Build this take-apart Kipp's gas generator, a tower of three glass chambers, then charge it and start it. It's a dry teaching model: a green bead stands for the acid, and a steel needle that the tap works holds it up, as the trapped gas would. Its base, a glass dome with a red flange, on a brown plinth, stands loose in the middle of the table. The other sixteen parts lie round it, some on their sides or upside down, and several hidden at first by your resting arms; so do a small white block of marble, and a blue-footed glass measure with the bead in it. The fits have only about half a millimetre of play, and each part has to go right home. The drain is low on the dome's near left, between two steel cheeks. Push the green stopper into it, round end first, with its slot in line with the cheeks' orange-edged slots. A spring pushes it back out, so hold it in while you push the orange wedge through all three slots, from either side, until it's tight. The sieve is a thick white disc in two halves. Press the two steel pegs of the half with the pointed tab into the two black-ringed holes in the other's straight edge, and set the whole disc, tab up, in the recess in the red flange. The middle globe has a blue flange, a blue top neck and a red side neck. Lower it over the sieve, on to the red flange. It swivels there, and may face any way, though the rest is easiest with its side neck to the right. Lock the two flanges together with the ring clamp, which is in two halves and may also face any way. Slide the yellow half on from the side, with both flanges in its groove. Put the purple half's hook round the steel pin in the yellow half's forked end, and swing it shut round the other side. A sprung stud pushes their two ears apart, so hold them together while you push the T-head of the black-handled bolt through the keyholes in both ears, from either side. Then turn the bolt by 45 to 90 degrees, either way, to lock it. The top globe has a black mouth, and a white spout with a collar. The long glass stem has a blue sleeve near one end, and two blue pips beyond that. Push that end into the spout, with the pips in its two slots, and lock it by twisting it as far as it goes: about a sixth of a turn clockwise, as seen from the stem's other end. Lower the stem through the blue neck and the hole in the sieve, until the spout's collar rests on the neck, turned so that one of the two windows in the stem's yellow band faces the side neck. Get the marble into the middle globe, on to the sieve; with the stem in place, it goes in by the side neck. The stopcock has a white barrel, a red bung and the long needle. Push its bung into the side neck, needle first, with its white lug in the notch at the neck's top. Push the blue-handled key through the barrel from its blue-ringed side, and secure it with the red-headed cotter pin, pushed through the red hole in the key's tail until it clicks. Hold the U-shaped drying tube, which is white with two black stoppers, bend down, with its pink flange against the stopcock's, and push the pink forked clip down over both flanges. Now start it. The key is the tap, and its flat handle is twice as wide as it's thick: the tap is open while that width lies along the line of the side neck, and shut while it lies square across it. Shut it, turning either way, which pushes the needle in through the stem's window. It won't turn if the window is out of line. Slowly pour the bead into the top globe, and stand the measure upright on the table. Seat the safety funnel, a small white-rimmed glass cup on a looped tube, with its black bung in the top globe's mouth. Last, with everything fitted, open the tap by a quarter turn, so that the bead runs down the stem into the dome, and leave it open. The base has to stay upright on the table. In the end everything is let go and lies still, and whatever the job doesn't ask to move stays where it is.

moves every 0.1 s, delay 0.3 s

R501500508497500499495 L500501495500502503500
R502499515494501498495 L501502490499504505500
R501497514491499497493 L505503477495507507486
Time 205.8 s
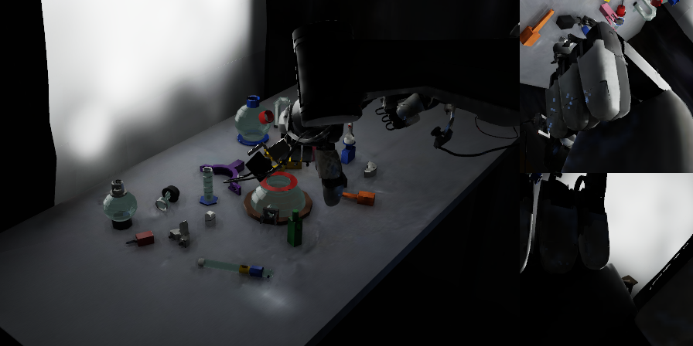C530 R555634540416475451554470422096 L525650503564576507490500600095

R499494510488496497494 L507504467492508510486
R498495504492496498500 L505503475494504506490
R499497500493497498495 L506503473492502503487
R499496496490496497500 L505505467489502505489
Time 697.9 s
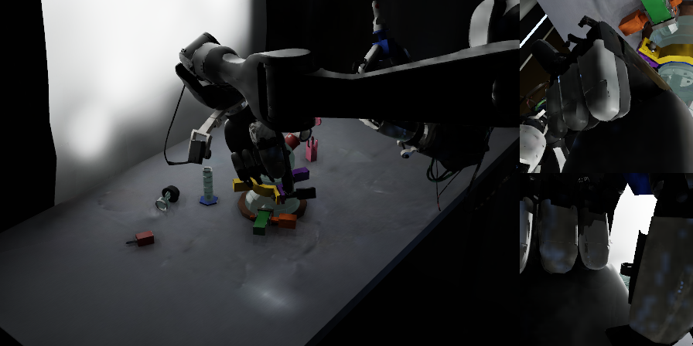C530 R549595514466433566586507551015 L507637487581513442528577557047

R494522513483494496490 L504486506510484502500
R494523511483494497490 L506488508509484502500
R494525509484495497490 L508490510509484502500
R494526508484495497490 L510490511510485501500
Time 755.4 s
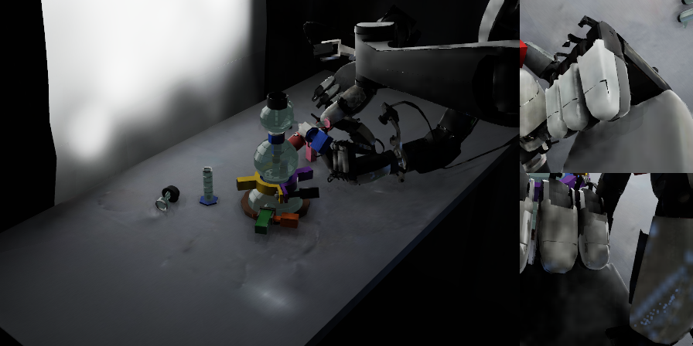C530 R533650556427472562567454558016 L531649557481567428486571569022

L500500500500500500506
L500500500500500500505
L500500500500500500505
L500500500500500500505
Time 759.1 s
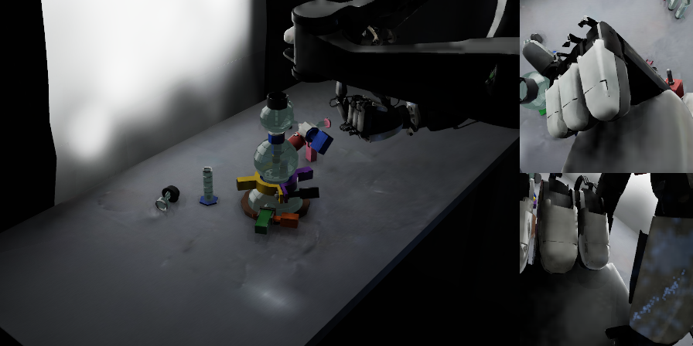C530 R544627567433441545574444536016 L511602545412527461501583555029

R509478494517497507490 L489494478497513509500
R509480493517497507490 L492497480497514509500
R508481492518498507490 L493499481497513509500
R508483492517498507490 L495501483496513509500
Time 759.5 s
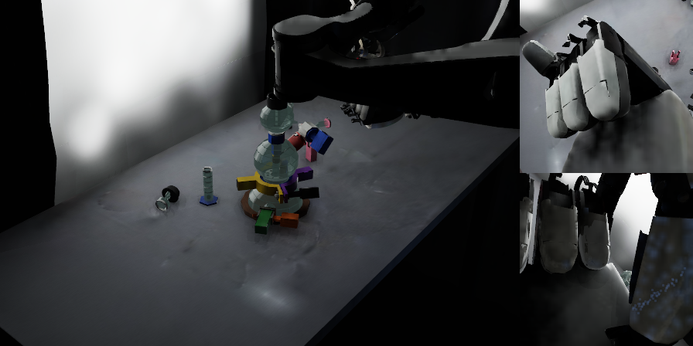C530 R547619564438426526578443525016 L506598538403511478499586551029

R509484491517498507490 L497502484496513509500
R509485491518499507490 L498504486496513509500
R509486491517499507490 L499506487495513509500
R508488492517498507490 L500508488495513508500
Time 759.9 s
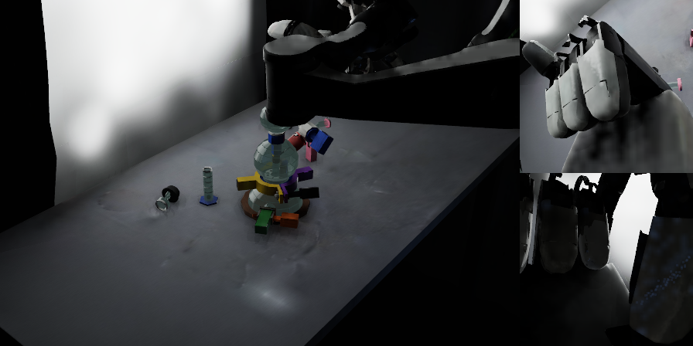C530 R550613560445417503583445513016 L505597533400497498496588547029

R508489491517498507490 L500508489495512508500
R508491492517498507490 L499506492497507505500
R509492492517499506490 L498503494
R508493492518499507490 L499500498
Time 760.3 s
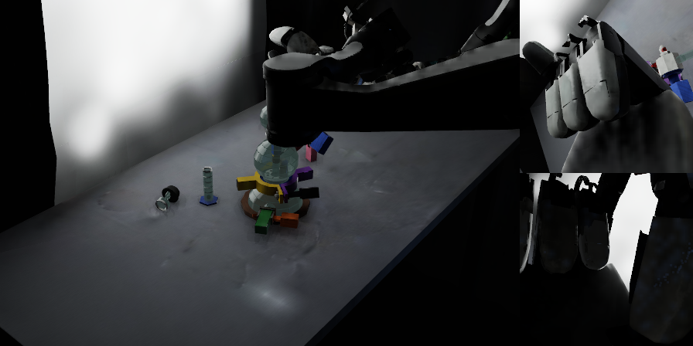C530 R553609556452414480587451502016 L505599530403484519493591542029

R508494493516499507490
R505495496510499504490 L502500501
R504497496509499503490 L502500501
R504498495511499505490
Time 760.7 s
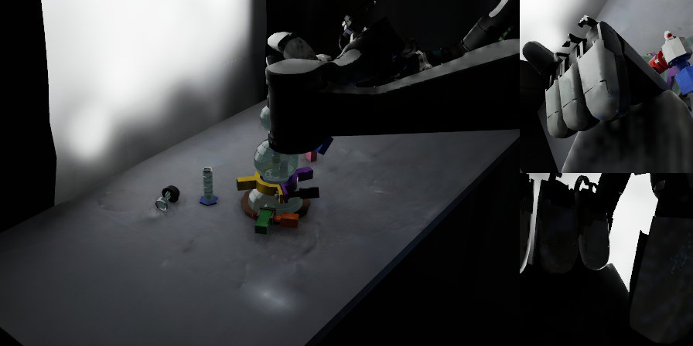C530 R556608553460418458591460492016 L504600529404483520492591541029

R504498495511499505490
R505498496512499505490
R506498496514500505490
R505498497510500504490
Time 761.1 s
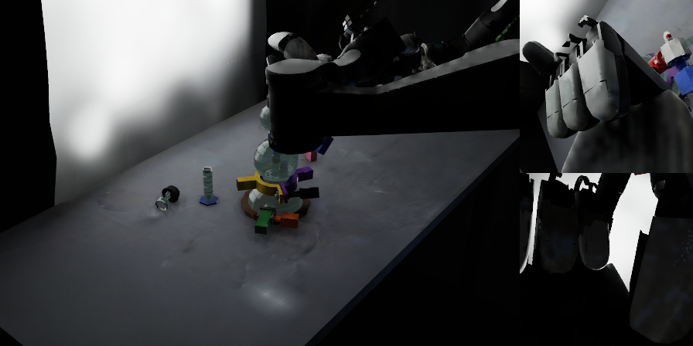C530 R558608551465423446593466488016 L505600529404483520492591541029

R502497498504500502490
R501498499
R500498499
hold
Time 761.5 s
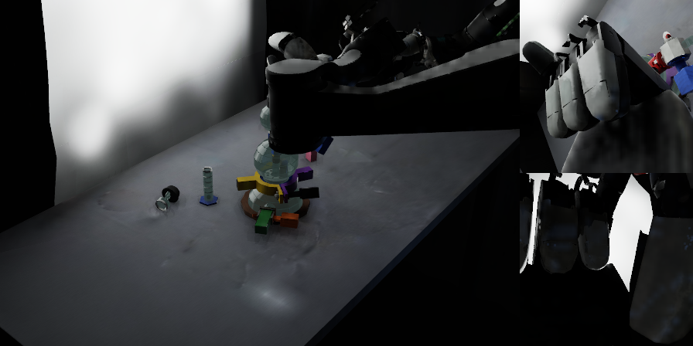C530 R559608550468430436595472484016 L505600529404483520492591541029

hold
R502501497507499503490
R505503496514499506490
R505502497517499507490
R505502498517500507490
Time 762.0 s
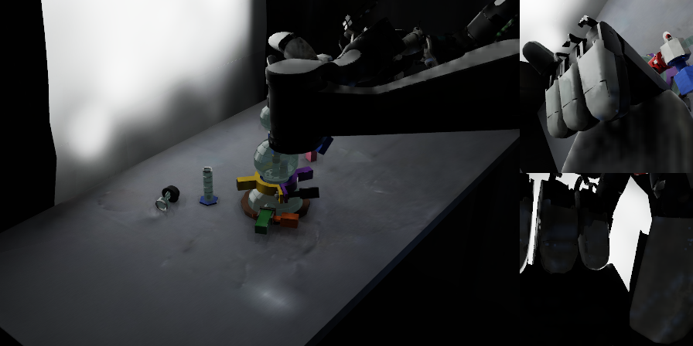C530 R560608549470432433595474483016 L505600529404483520492591541029

R504502499517500507490
R504503499517499507490
R503503500517499507490
R503503501517500507490
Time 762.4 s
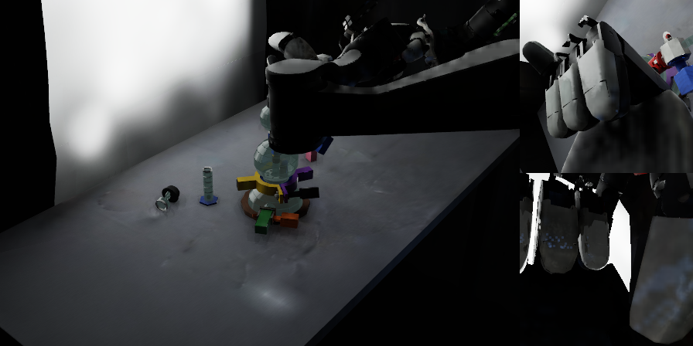C530 R561610548476449418597488479016 L505600529404483520492591541029

R502504502517500508490
R502504502517500508490
R501504503517500507490
R500504504517500507490
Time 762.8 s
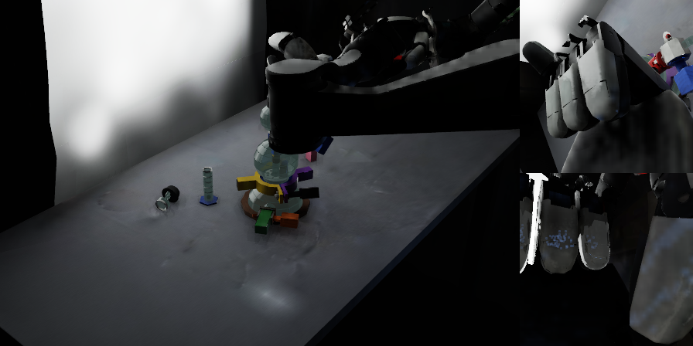C530 R563613548481469407598503479016 L505600529404483520492591541029

R499504505517500507490
R499505506517500507490
R498505506516500508490
R498505507516500508490
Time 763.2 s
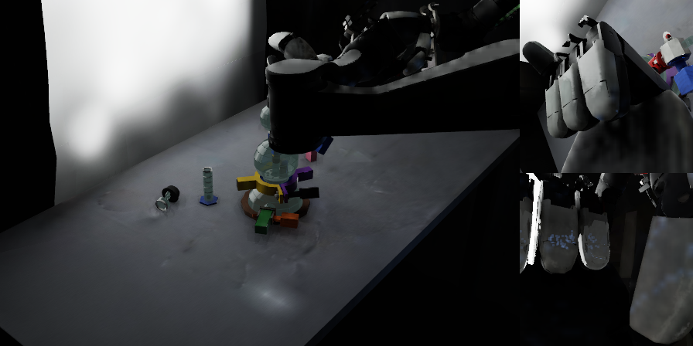C530 R563615550483492402597518482016 L505600529404483520492591541029

R497504507517500508490
R496504508517500507490
R495504509516501507490
R494504509517501508490
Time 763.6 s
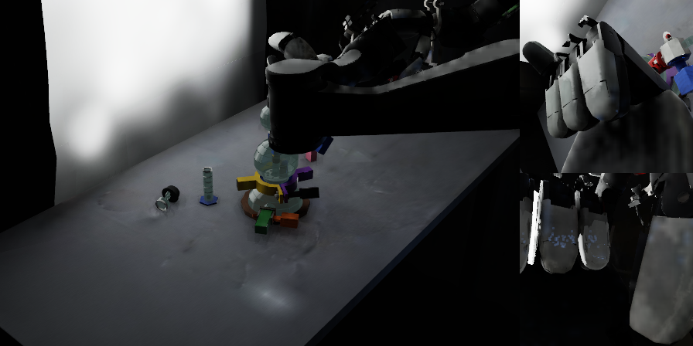C530 R562618552483515403594532489016 L505600529404483520492591541029

R494505508517500507490
R493504508516500507490
R491504509516500508490
R490504509516500508490
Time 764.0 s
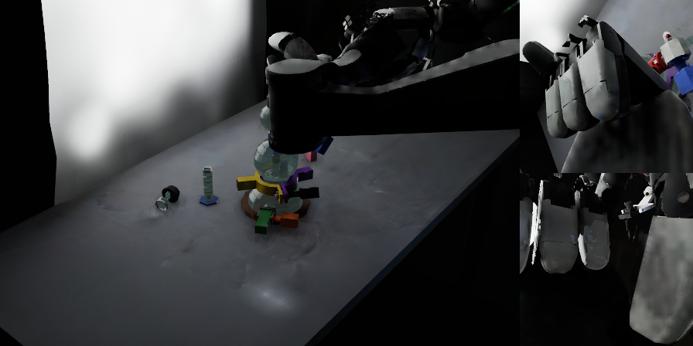C530 R560620556480536409590544498016 L505600529404483520492591541029

R488504508516500508490
R487504507516500508490
R484505505516499508490
R482506504516499508490
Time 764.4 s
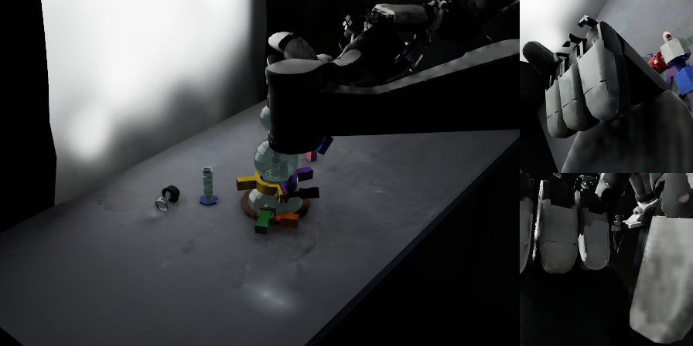C530 R556622560474555421584553509016 L505600529404483520492591541029

R477507501516498508490
R473508498516498507490
R468510491514497506490
R465511485511496505490
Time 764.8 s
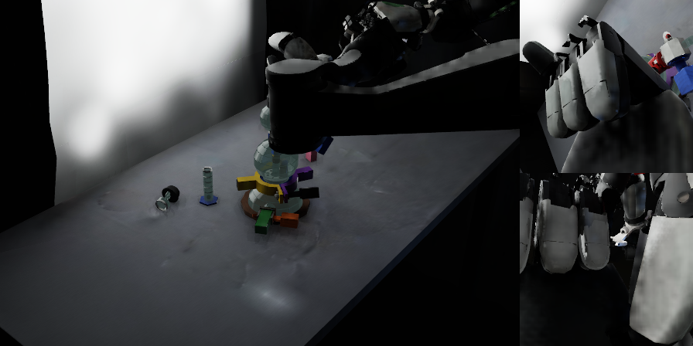C530 R550624562468570436578558524016 L505600529404483520492591541029

R472509486507496504490
R475508485504497502490
R478509485503498501490
R479509487503498501490
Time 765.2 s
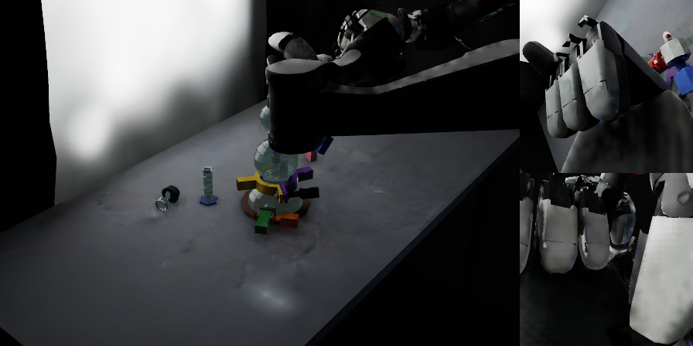C530 R538628559465577447572558537016 L505600529404483520492591541029

R483508488502498500490
R489505491
R492505494
R493506496
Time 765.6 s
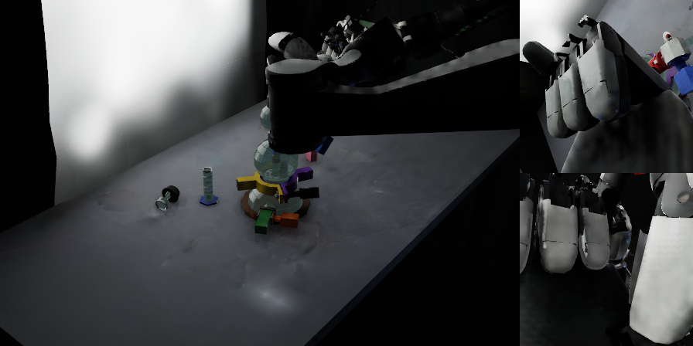C530 R531631555466579450571557541016 L505600529404483520492591541029

R493507496501500500490
R494507496
R494506495
R495506496
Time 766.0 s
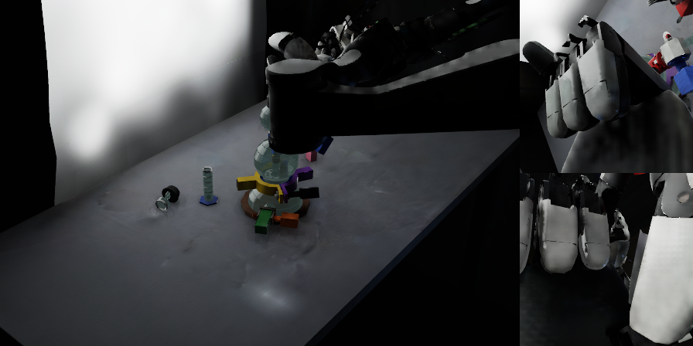C530 R529632553465580450570557542016 L505600529404483520492591541029

R495507496500499499490
R497505498
R498503500
hold
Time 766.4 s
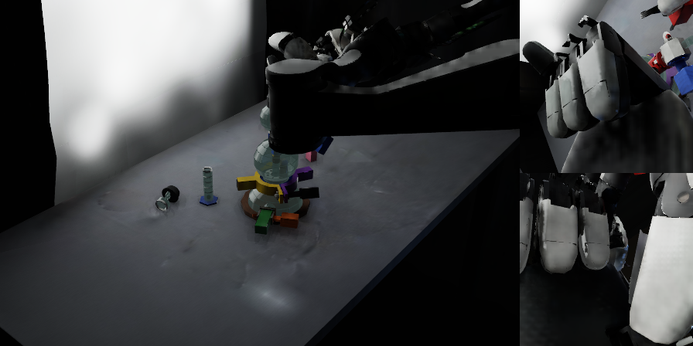C530 R527634551465580450570557543016 L505600529404483520492591541029

hold
hold
hold
L509502495499501498500
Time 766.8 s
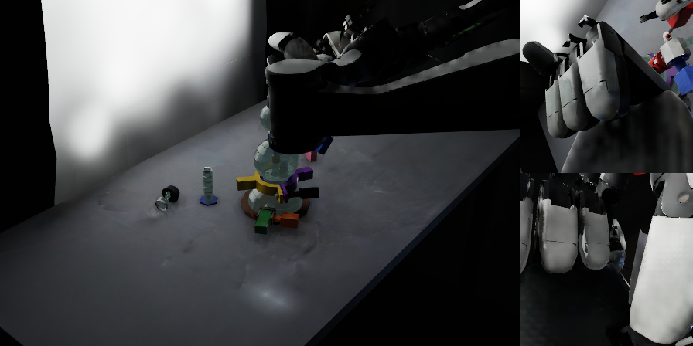C530 R526635551466580450570557543016 L505600529404483520492591541029

L519505491498501497500
L529506487499502495500
L533506484501503494500
L532506484501503494500
L532507482503501492500
L532507480506499489500
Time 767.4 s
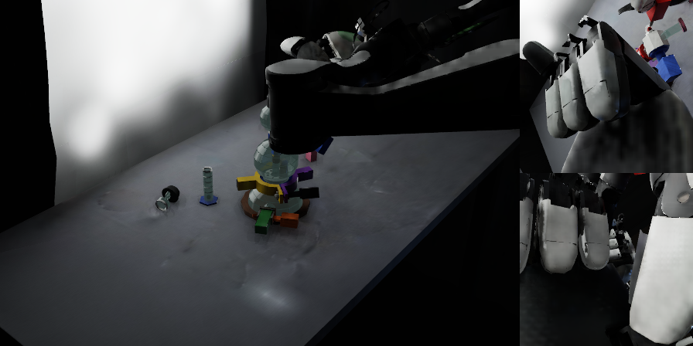C530 R526635551466580450570557543016 L513602525403489522499591541029

L527508482507498487500
L521508485507497487500
L513507490508495487500
L510508493508495487500
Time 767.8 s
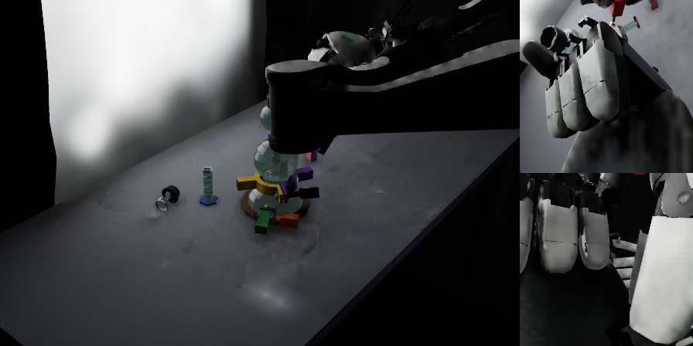C530 R526635551466580450570557543016 L524605517402502519511587548029

L506509497509494487500
L503511500508493487500
L502513503507493487500
L502513505508493487500
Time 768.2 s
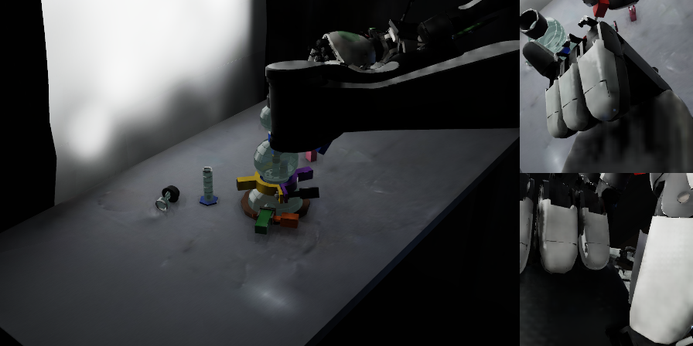C530 R526635551466580450570557543016 L527607514402519510521576561029

L501515508508493488500
L501519510507492488500
L503523515507491488500
L505524517506492490500
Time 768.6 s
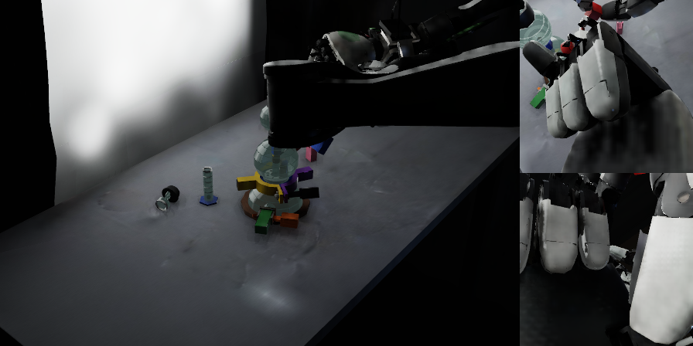C530 R526635551466580450570557543016 L528612515407536503527563573029

L506519514503496494500
L507515511502497496500
L506513510502496497500
L506512510501496498500
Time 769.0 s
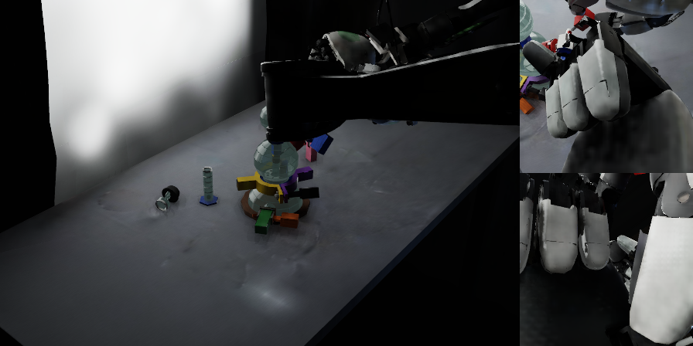C530 R526635551466580450570557543016 L529619520413549498527552581029

L506510509501497498500
L505508507
L504507506501498499500
L503508505501497499500
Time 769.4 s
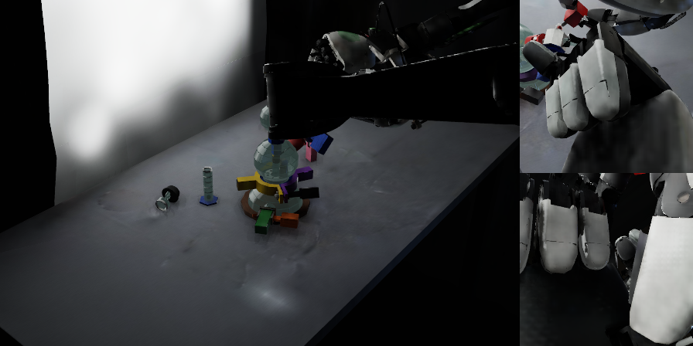C530 R526635551466580450570557543016 L531623523415553494524548584029

L503507506501498499500
L503507505501498499500
L501504503
L501502501
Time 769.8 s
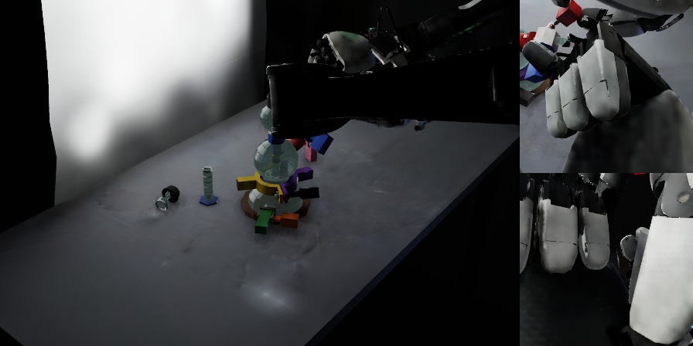C530 R526635551466580450570557543016 L532625525416554493523546586029

hold
hold
hold
R502497499501500499490
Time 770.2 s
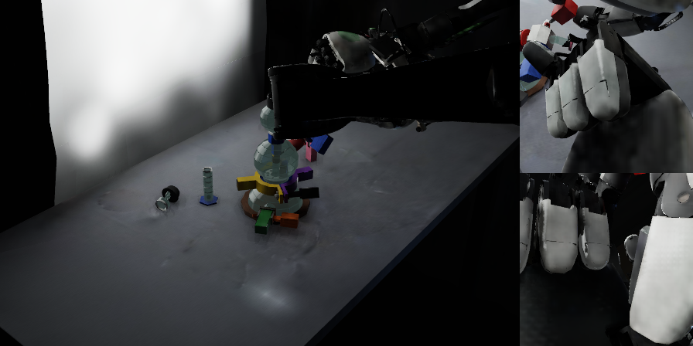C530 R526635551466580450570557543016 L532626526416554493522545586029

R503494499502500498490
R500497499
R496501499
R496505498
R497505498
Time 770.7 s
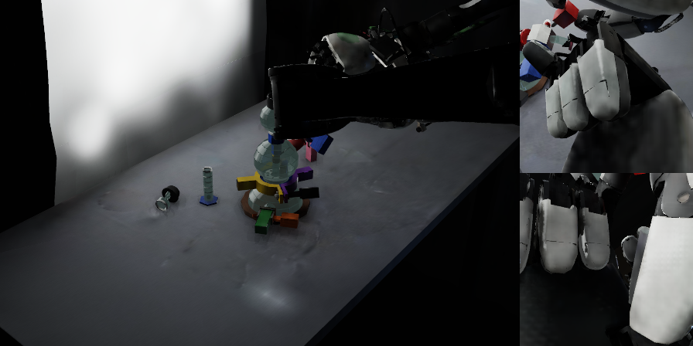C530 R527635551468582452571554544016 L532626526416554493522546586029

R498504497
R499503499
R499503499
R499503499
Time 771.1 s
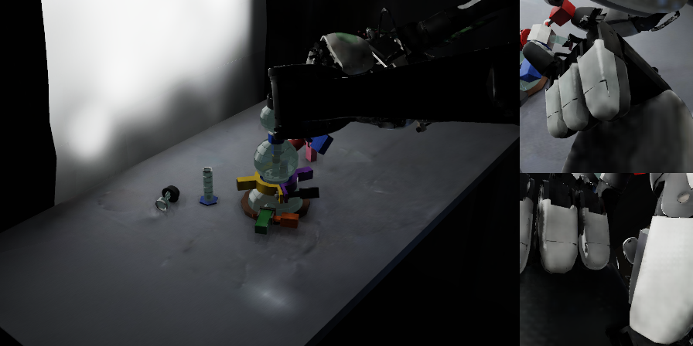C530 R525636550468581452571555544016 L532626526416554493522546586029

R499503499
R499503499
R499503499
R499502499
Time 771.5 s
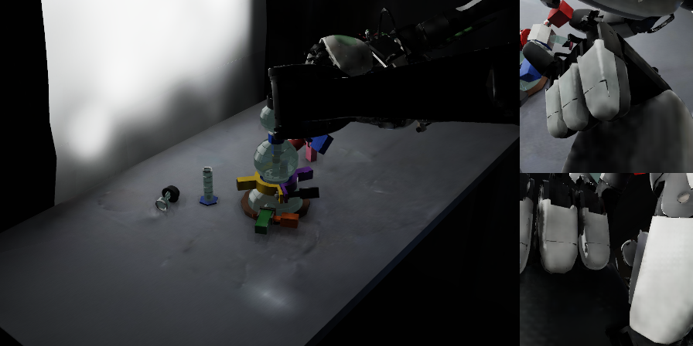C530 R525637550467581452571555544016 L532626526416554493522546586029

R499502499
R498502499
R499502499
R499503499
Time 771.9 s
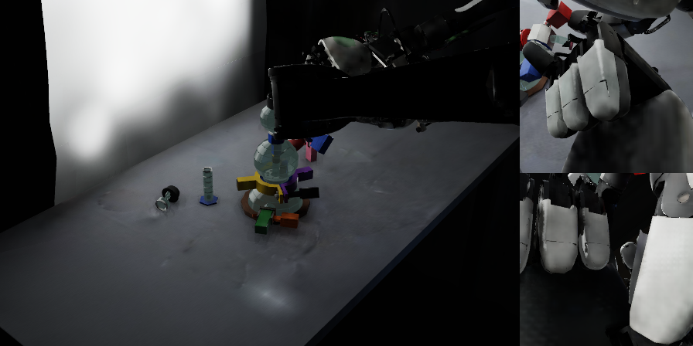C530 R525637550468581452571555544016 L532626526416554493522546586029

R499503499
R499503499
R499503499
R499504498
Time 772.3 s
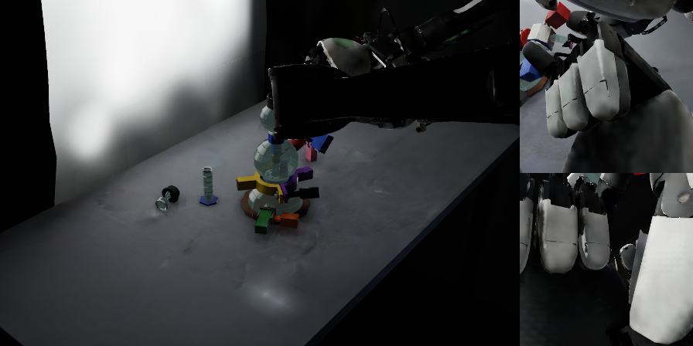C530 R524638550468581452571554544016 L532626526416554493522546586029

R498506498
R497507497
R498505498
R499503498
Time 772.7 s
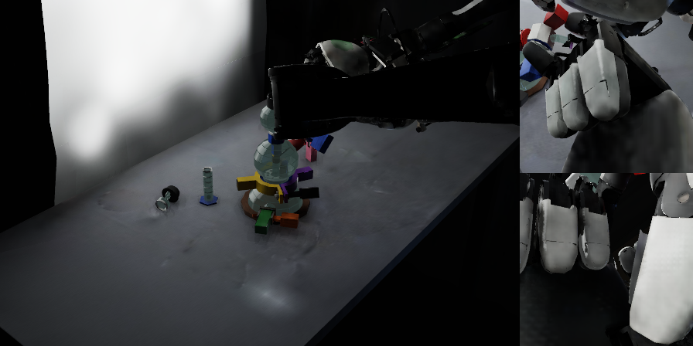C530 R523639549467582452571554544016 L532626526416554493522546586029

R500503498
R500503497
R500503497
R500503498
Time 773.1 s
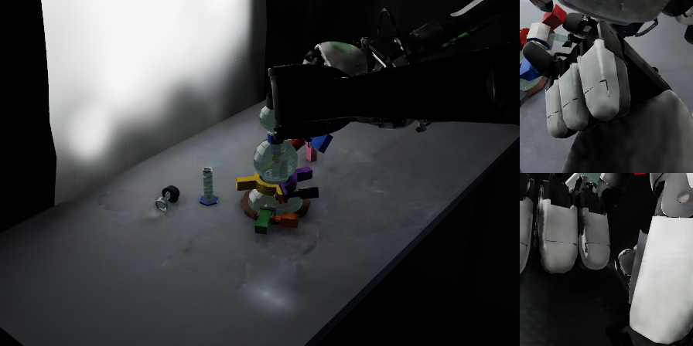C530 R523639550467581452571555544016 L532626526416554493522546586029

R500503498
R500502498
R500502497
R500502498
R500502499
R500502499
R500502499
R500502499
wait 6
R500500501
R500499502
R500499502500500500524
R500499501500501500524
R500499501500500500518
R500496502500500501511
R500494504500501502508
R500495503499501502506
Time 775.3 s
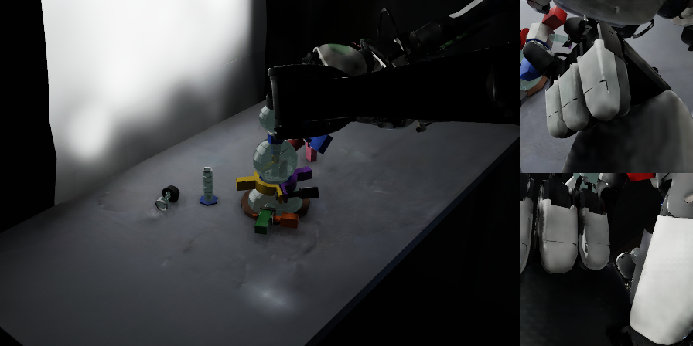C530 R523641549468582452572554544026 L532626526416554493522546586029

R500496502499500501505
R500498502500500500505
R500499502501500500505
R500500501500500500505
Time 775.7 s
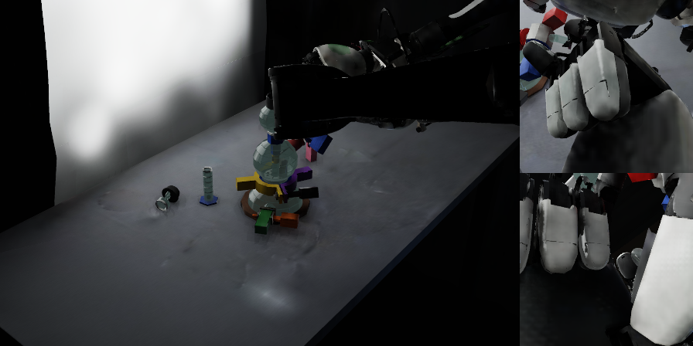C530 R522640549467581451571555544029 L532626526416554493522546586029

hold
R501491504
R503483508
R504477515503500499500
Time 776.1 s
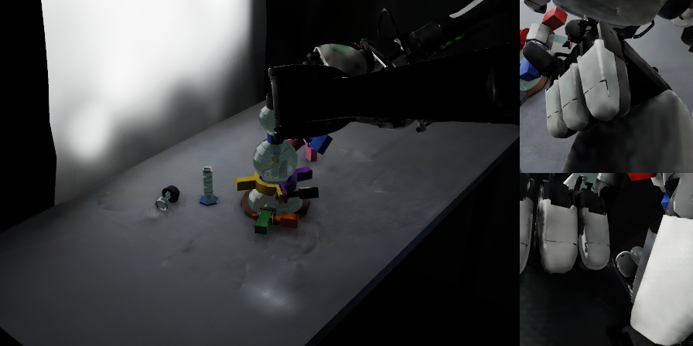C530 R523640549468581452571555544030 L532626526416554493522546586029

R506476518505500498500
R506480522509501497500
R506483524512503495500
R502485528514506496500
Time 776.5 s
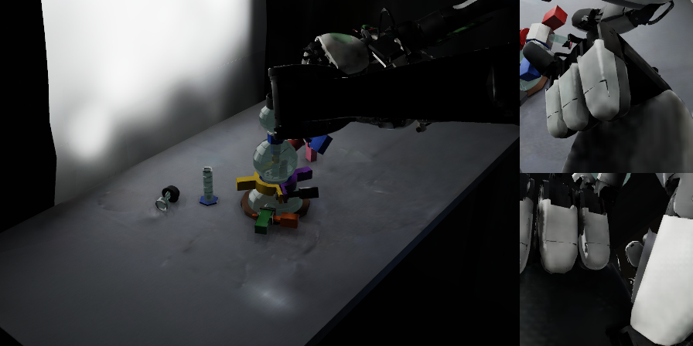C530 R525634552471583452572552546030 L532626526416554493522546586029

R498484529515509499500
R495484528515511501500
R493485526515512502500
R493490523515512502500
